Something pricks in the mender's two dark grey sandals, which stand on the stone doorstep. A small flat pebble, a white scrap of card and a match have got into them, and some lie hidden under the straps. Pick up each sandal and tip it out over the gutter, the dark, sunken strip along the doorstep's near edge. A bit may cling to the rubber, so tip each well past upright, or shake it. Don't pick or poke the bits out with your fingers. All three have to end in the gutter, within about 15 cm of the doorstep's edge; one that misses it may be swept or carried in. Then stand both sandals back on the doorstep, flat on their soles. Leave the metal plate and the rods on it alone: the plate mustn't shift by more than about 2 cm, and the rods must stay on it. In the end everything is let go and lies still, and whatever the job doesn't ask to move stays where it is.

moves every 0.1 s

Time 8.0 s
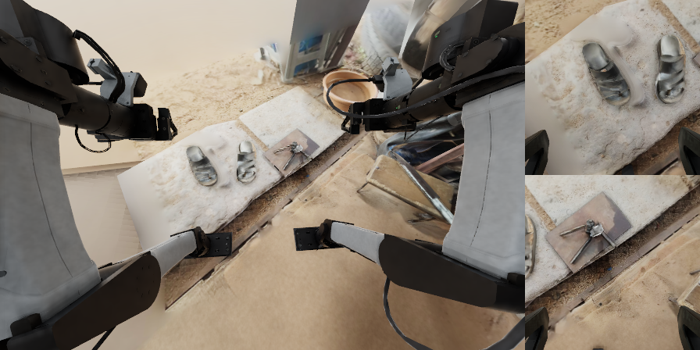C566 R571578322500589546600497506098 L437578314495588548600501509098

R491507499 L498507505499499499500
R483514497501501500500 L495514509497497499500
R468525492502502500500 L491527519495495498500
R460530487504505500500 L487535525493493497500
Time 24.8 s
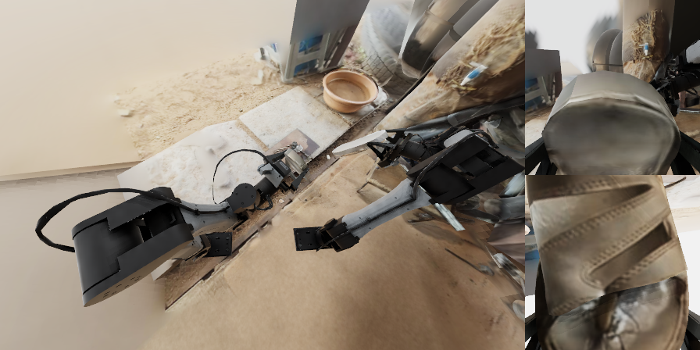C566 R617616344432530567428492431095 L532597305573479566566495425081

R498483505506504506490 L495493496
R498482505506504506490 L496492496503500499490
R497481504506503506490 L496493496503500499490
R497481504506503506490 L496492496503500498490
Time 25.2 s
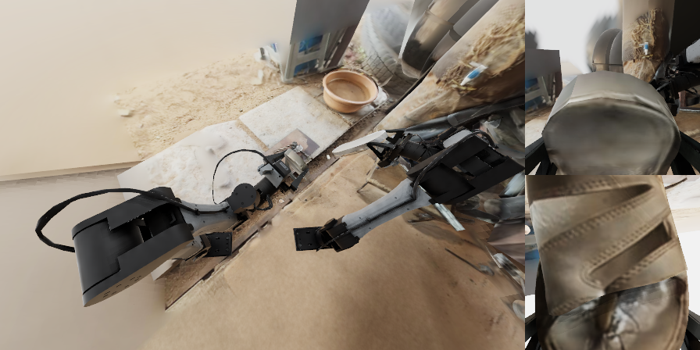C566 R617616344432530567428492431095 L532597305573479565566496425081

R498481505506503506490 L496493496
R499482505506504505490 L496493497
R499482506506504505490 L496495497
R499482506506504505490 L496496497
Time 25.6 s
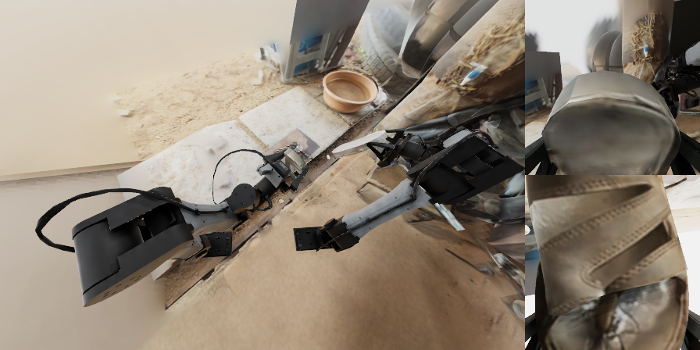C566 R617616344433530567428492431095 L532596305572478565566496425081

R498481505506503506490 L496496497
R498481504506503506490 L496496497
R498481505506503505490 L496496497
R500482506507504504490 L496496497
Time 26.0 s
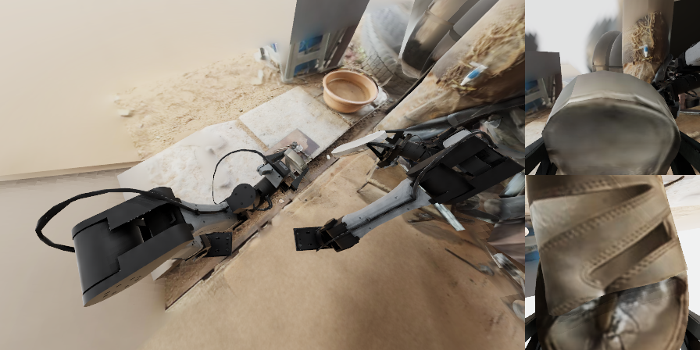C566 R617616344432530567428491431095 L532596305573478565566496425081

R500481506507504504490 L496495497
R499481506507504505490 L496496497
R498481505506503505490 L497495497
R498481505506503505490 L497494498
R498481505506503505490 L497495498
R499481505506504505490 L497494498
R499481505506504505490 L497495498
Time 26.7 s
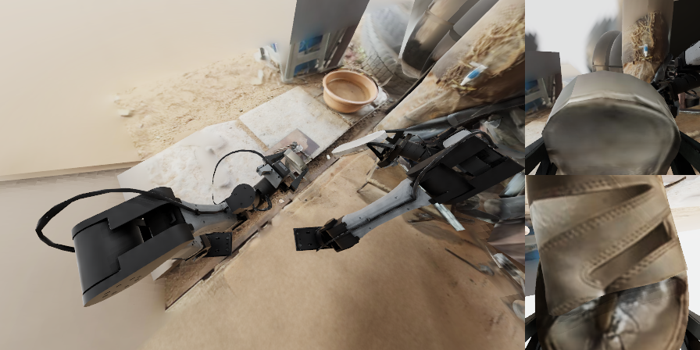C566 R617616344432530567428492431095 L531596305573478565566496425081

R491482505501503506490 L493498503499498501490
R484483505496502506490 L488502508497496504490
R472483505491497502490 L480505514494493506490
R462480504490491496490 L475502517494491505490
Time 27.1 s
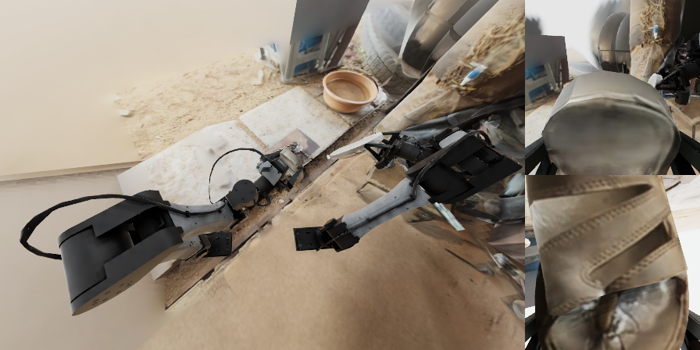C566 R615620345431535564429485431095 L528602309571490570570498429081

R455477504490487490490 L473501519493491505490
R455477503491485487490 L472502521492490505490
R457479501491485486490 L473500521492490504490
R459481500491485485490 L475495521493491502490
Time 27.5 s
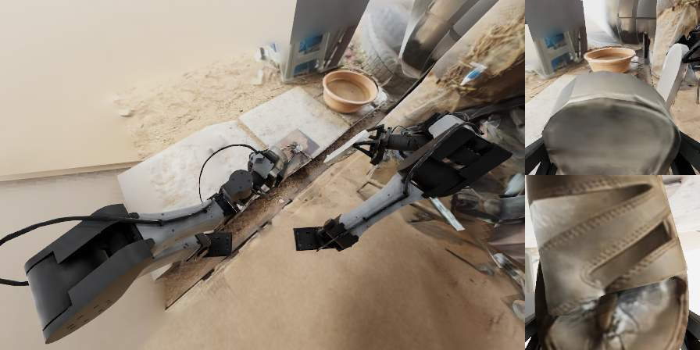C566 R601621346426551544441482421095 L518611316562511578578499438081

R460481501492485483490 L476490523494491502490
R461479501493485482490 L478485524494491501490
R462478501494485481490 L479481523494492501490
R463479500495486481490 L478480523494492500490
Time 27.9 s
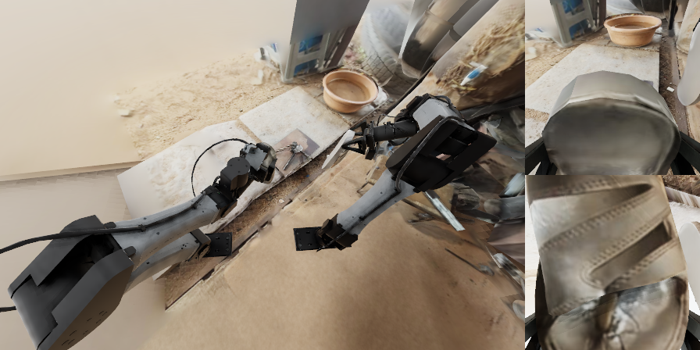C566 R589622346430567522454481413095 L509617323550530581585499448081

R464480499496486480490 L477479523494492500490
R465481499496486480490 L477479523494492500490
R467482499498486479490 L477478522494493501490
R468482499499486479490 L477478522494493501490
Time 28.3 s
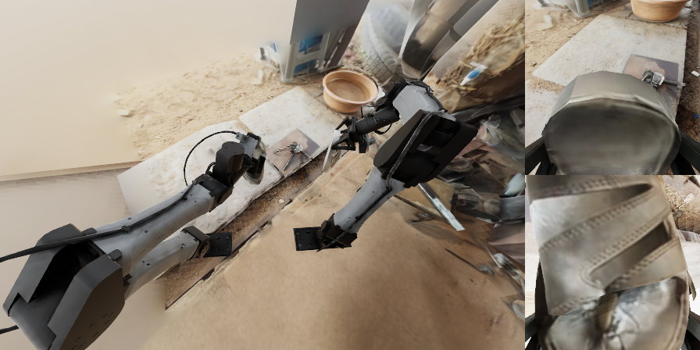C566 R577624346441581503469481407095 L498620329539546580590498457081

R469481498500485479490 L476478522494493501490
R471481499501485479490 L476481521493493502490
R472481499502485479490 L475486521492494503490
R473481498503485478490 L474490521491494503490
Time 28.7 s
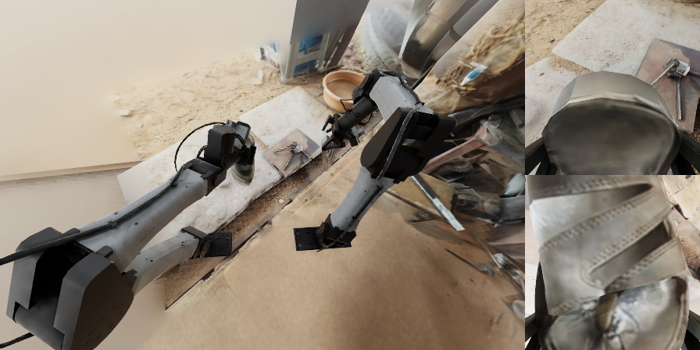C566 R567625346458590489484481403095 L488620335528560575594497467081

R474480498505484478490 L473492520491494503490
R475479499506484479490 L473493520491495503490
R477478500508484479490 L472495520490495503490
R478478500509484479490 L471497520490494503490
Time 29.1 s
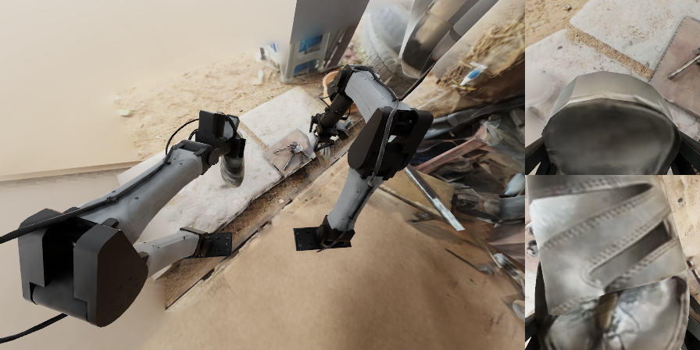C566 R557627345479596482502482402095 L477623339519573565597497476081

R478479500510483479490 L471499520490494503490
R477478501511483480490 L470501519490494503490
R477479500512483480490 L469503519490494503490
R477480499513483481490 L468504519490493503490
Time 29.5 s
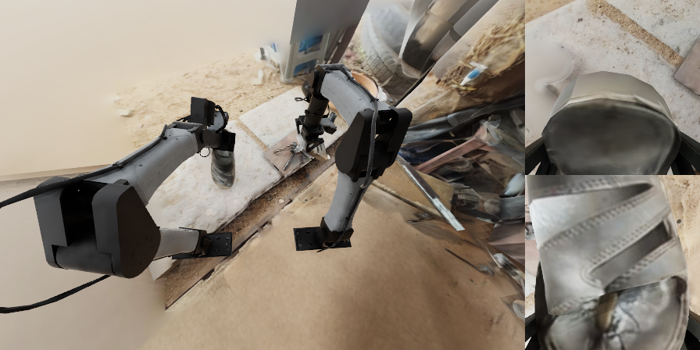C566 R547627345500599484521484403095 L466628344510584553599497486081

R477481498514482481490 L468505519490493503490
R477483494513482481490 L467507519489492502490
R477486492513482482490 L466509519489492502490
R476487492514481483490 L465510519489491502490
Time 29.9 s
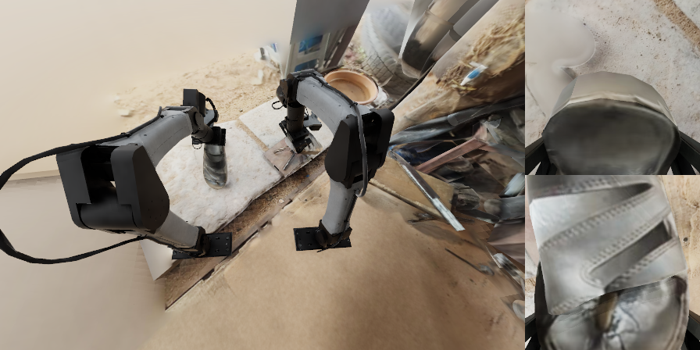C566 R536629343518598494539487409095 L455634349504592539600497497081

R475488492515481484490 L465511517489491502490
R474489492516480484490 L464511517489491502490
R473491491516479486490 L463512516489490502490
R472493490516479486490 L463513516489489502490
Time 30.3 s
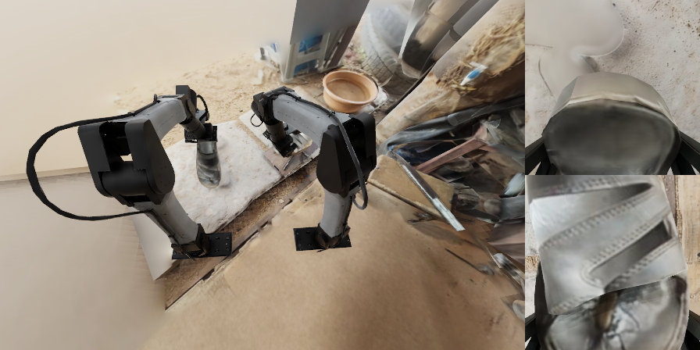C566 R524634340530595509557490419095 L444640353502597524600497508081

R473494489516479487490 L464514514489489501490
R472494490517478488490 L464516513489488501490
R484488494514484491490 L474509509493491502490
R484488495514485492490 L475509508493490502490
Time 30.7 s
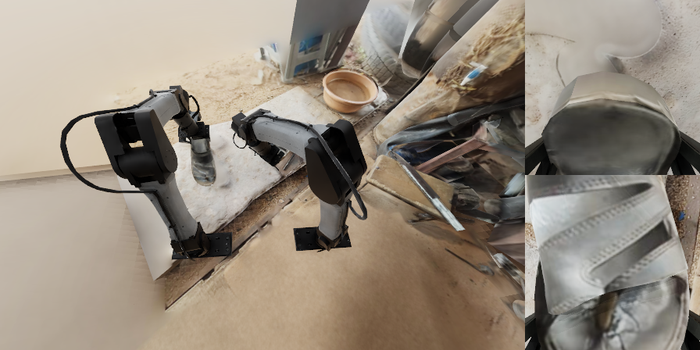C566 R514640335534591525573491432095 L434646357501599512598497518081

R479491495516483494490 L474510506492490501490
R484490496514486494490 L477509507494491502490
R481493491512484494490 L476513503493490501490
R478497494514484495490 L478513501491489501490
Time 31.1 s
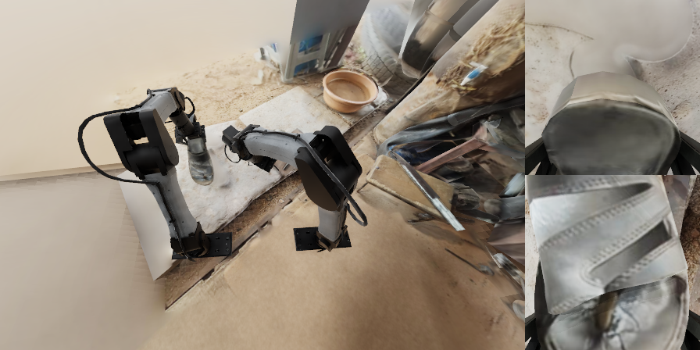C566 R506645333531587538583495444095 L428651359502600503596497527081

R482498495513485495490 L480511503493490501490
R481502492512485494490 L481513501493490501490
R480508492511485494490 L482512499493490501490
R478514491511484494490 L483512499493489500490
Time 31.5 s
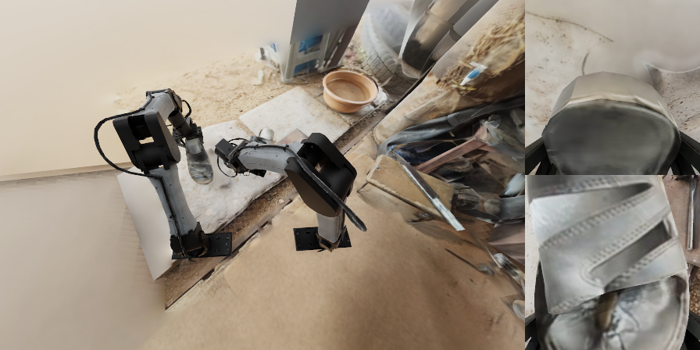C566 R497650331523583550591500458095 L422657360504600496593498536081

R479521489509484493490 L483515497492489500490
R481524489508485493490 L484518496492489499490
R482525490507486493490 L485520496493489499490
R489514493507490494490 L490514496495491500490
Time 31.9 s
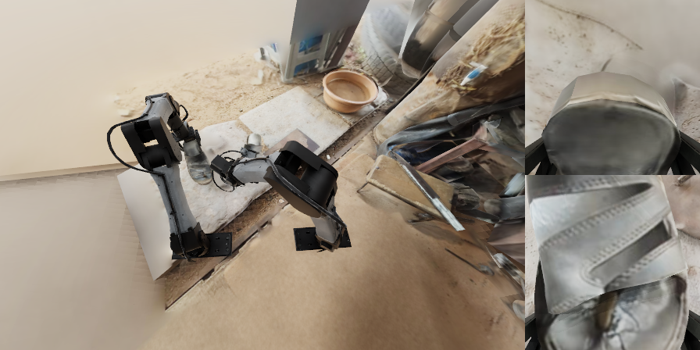C566 R489662327516581556596500473095 L417664359507599489589499546081

R492516494506491494490 L493516496495491500490
R493516496507492496490 L496516497494492499490
R493518496507492496490 L497519497494492499490
R496517494506492495490 L497519495494492498490
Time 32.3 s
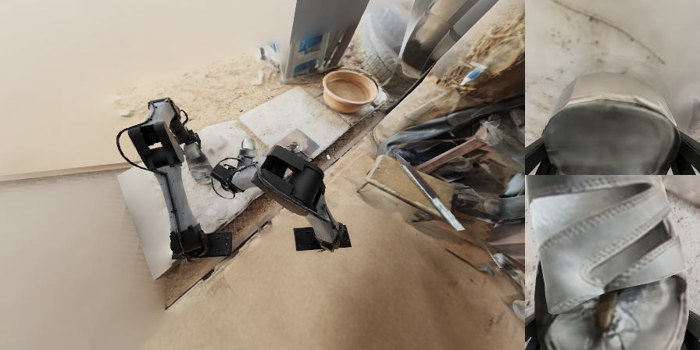C566 R485671326511580559598500481095 L416670359508598484585501552081

R497509496506494495490 L498513495496494499490
R499505498506496496490 L499509497498496499490
R500502500506498497490 L501506499499497500490
R501502499505499497490 L502508498
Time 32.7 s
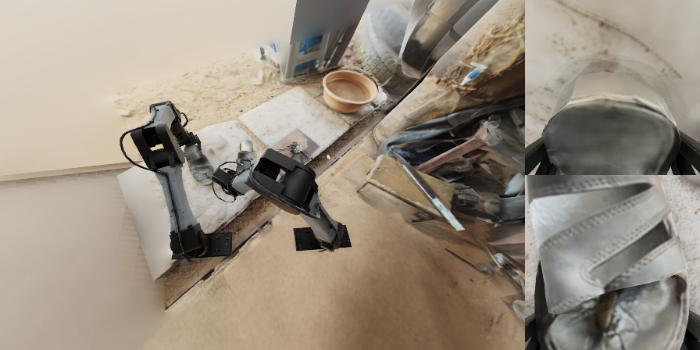C566 R484675326511578561599499485095 L415673359509598484584501555081

R501503498504499497490 L503510496498498499490
R501504497503499498490 L504512494497499499490
R500505497 L504513492496499498490
R500506496 L504513490495499498490
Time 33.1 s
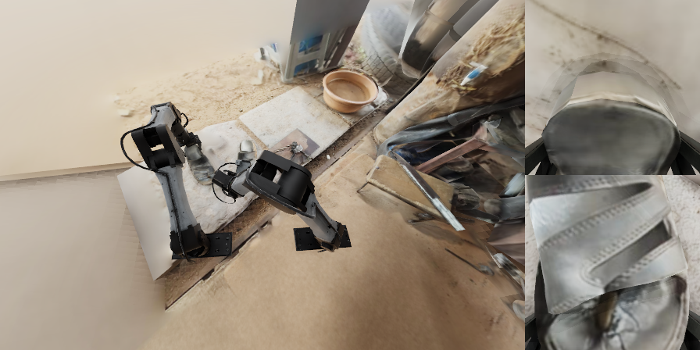C566 R484677326512576563599498485095 L414675360509599485583501555081

R500506496 L504512491495499498490
R499504495 L504511491496499499490
R499504495 L505511492496499499490
R499503495 L505509491495499499490
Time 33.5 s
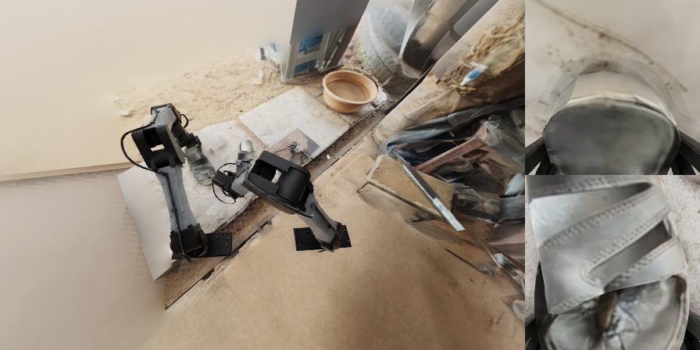C566 R484677326512576564599497485095 L414676359509598485583501556081

R499503495 L505508492496499499490
R499503495 L504508493496499499490
R499503495 L504508492496499499490
R499503495 L504508493496499499490
R500503496 L504508493496499499490
R500503496 L504507493496499499490
R501503496 L504507493496499499490
R501503496 L504507493496499499490
R501503496 L504507493496499499490
R501503496 L504508493496499499490
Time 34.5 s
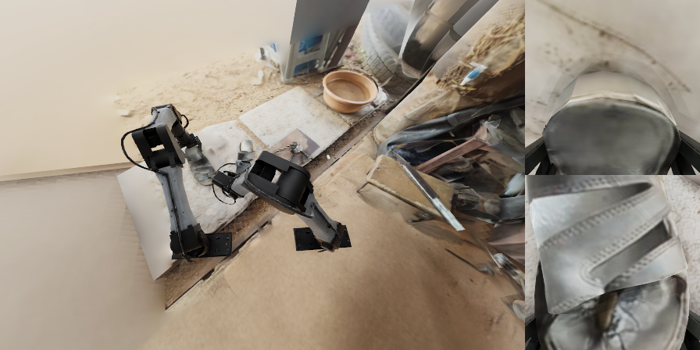C566 R484677326512576564599498485095 L415677359510598484583501556081

R501503497 L503506495497500500490
R501503497 L503503496
R501503497 L503503496
R500503497 L502503496
R501503497 L502503496
R501503497 L502503496
R501503497 L502503496
R501503497 L502503496
R501503497 L502503496
R501503497 L503503496
R501503497 L502503496
R501503497 L501503496
R500503497499500500514 L501503496498499500518
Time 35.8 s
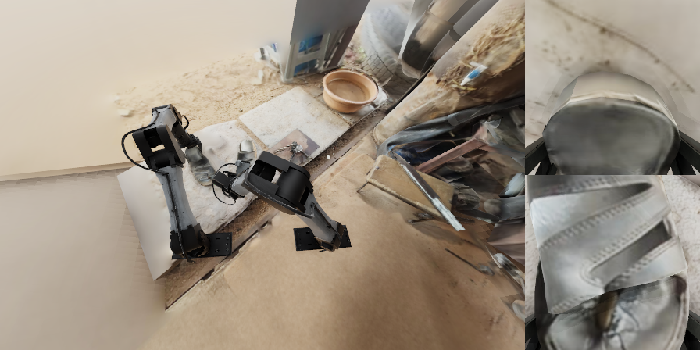C566 R484677326512575565599498485095 L415677358510598484583501556082

R501503497499500500505 L501503496498499500518
R501503497 L501503496498500500515
R501502498 L501502497
R500502498 L501502497
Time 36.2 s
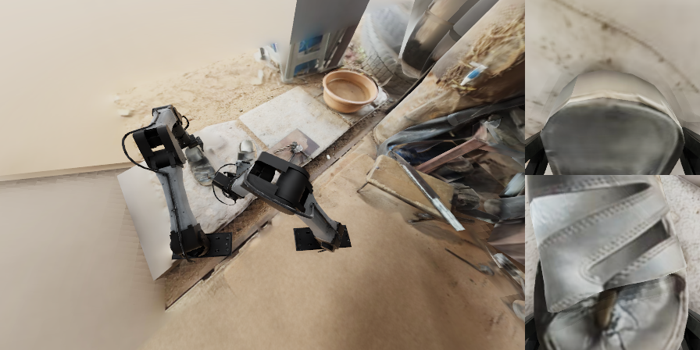C566 R484677326512575566599498485097 L415678358510598483582501557097

R500502498 L501501498
R499495491 L500486500501500500500
R498489484499500501500 L499471502502500501500
R497487485 L499469503
R496468484500500503500 L497453508506501503500
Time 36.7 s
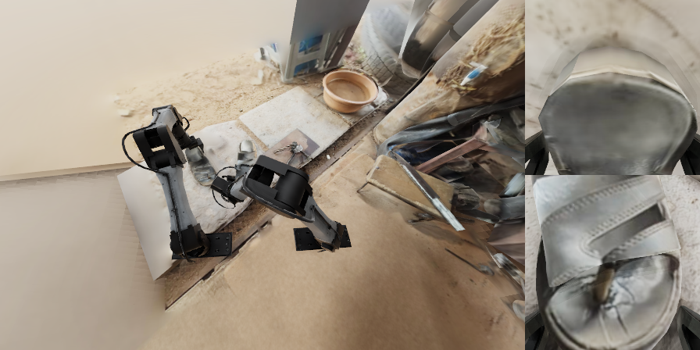C566 R485677322513575565599496486097 L416677355512597478582503557097

R494449486500500505500 L496435511509501504500
R491436490502501508500 L495425512510500504500
R484425500506503513500 L495423511511500504500
R486440506507504512500 L496447511509501504500
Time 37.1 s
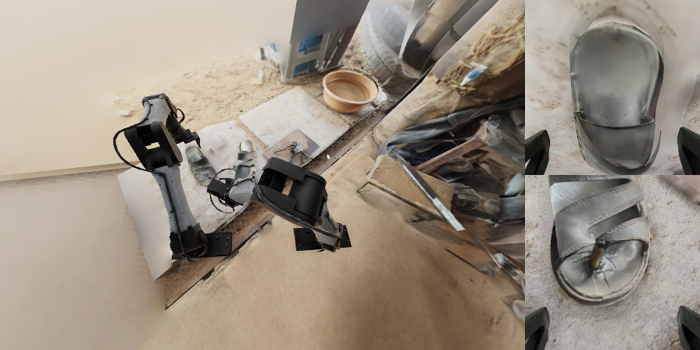C566 R485666315512578562599493489097 L416662355511597480582502557097

R489459508506504509500 L498468508507501503500
R492473508505504506500 L498482506504501502500
R493475509505503506500 L498486503503501501500
R491476509505503506500 L498488503502500501500
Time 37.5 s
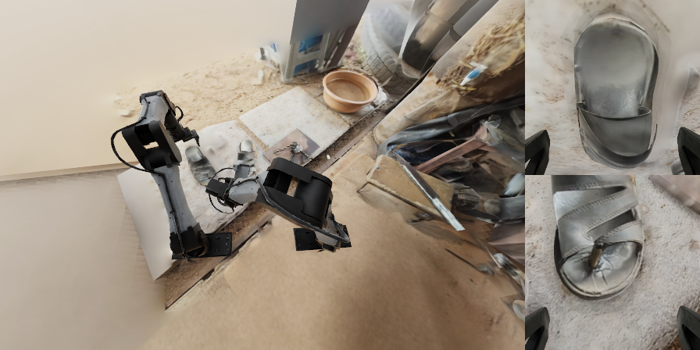C566 R486664314513578561599492488097 L416660355511597480582502557097

R492477509505503505500 L499491503
R492477509505503506500 L499492504
R490476511505503507500 L499492504
R490476511505503507500 L499491503
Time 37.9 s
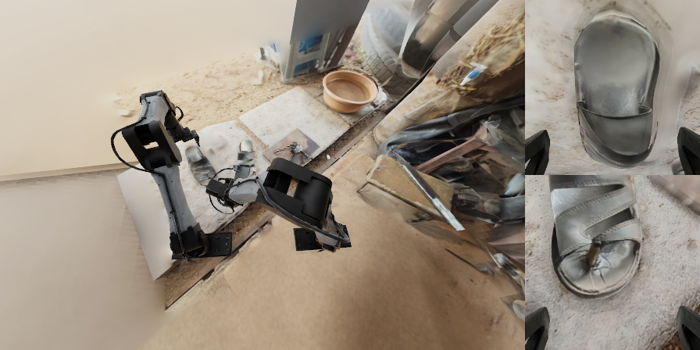C566 R486664313514578561599491489097 L416660354512597479582502557097

R490476511505503506500 L500491503
R490476511505503507500 L499491503
R489476512506503507500 L499491503
R489476512506503507500 L499490503
R490476511506503507500 L499490503
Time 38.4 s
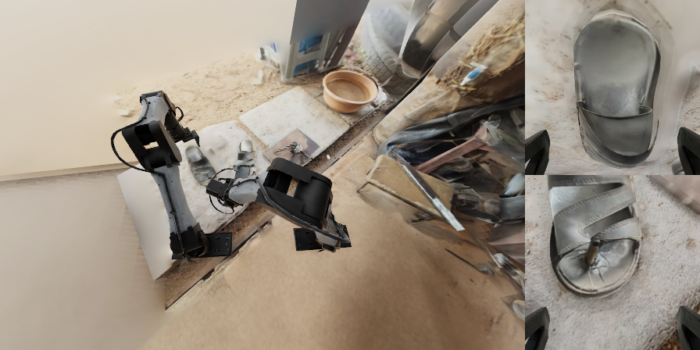C566 R487665313514578561599491489097 L416661354512597479582502557097

R490476511506503507500 L499490504
R490476511506503506500 L499489504
R490476511506503506500 L499489504503501501500
R490476512506503507500 L499489505503501501500
R489476512506503507500 L499489505503501502500
R490476512506503506500 L498489506503501502500
R500500500500500500500 L500500500500500500500
R500500500
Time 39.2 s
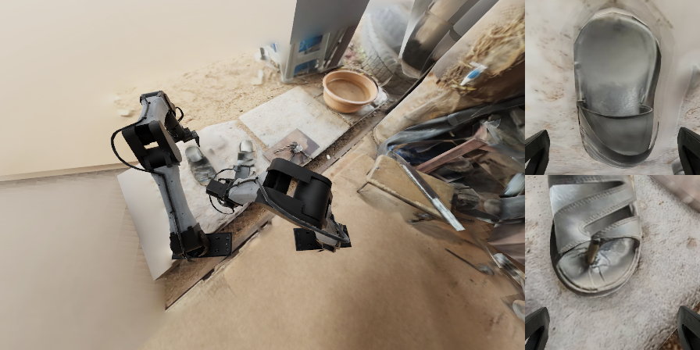C566 R487666312515579560599490489097 L416661354512597479582502557097

hold
R497491505502501502500
R495486508504501503500
R495486508504501503500
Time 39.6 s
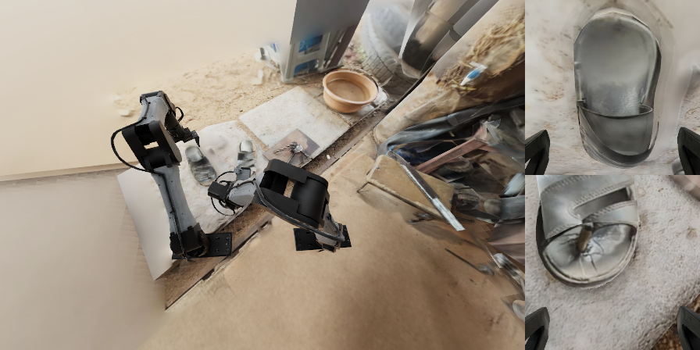C566 R488668311516580558599488490097 L416661354512597479582502557097

R495485509504501503500
R495485509504502503500
R495486509504502503500
R494485509504502503500
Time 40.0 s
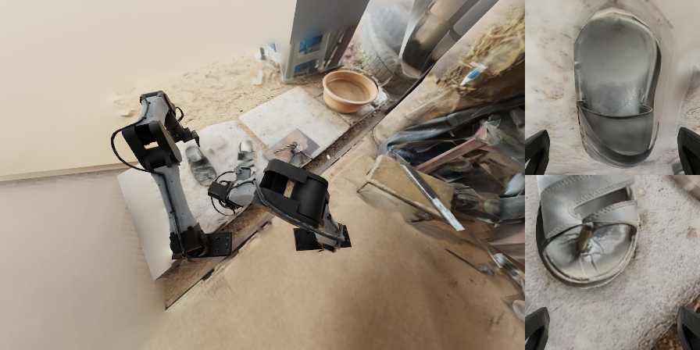C566 R488668311516580558599488490097 L416661354512597479582502557097

R494485509504501503500
R493485509504501504500
R494485509504501503500
R495485509504502503500
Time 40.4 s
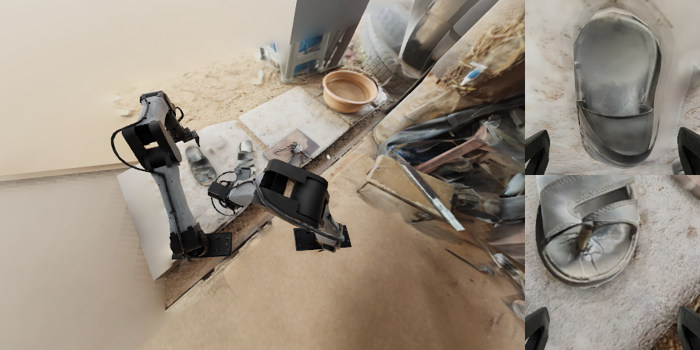C566 R488668311516580558599488490097 L416661354512597479582502557097

R494485509504502503500
R494485509505502503500
R493485510505501504500
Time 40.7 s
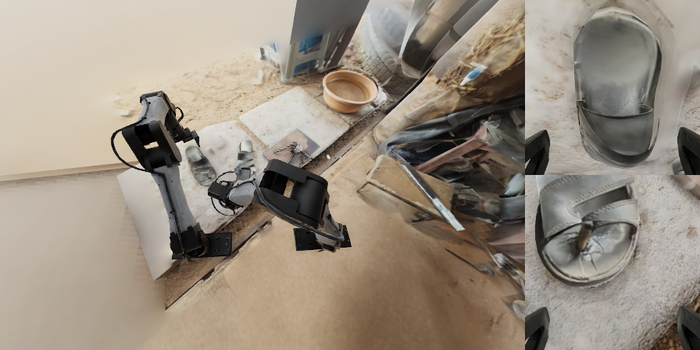C566 R488668311516580558599488490097 L416661354512597479582502557097

done
